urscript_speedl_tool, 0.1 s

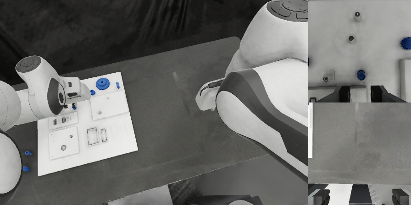R 199 474 228, 2 100 -3, 96 -1 29, 78. L -349 731 339, 1 100 1, 97 -2 24, 24. Camera 790, -1 90 43, 100 1 0

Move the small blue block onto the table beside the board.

speedl(in_tool([0.000, 0.000, 0.000, 0.00, 0.00, 0.00]), a=5) # right
rq_move(1) # right
speedl(in_tool([0.005, 0.002, 0.024, 0.00, 0.00, 0.00]), a=5) # left
rq_move(175) # left
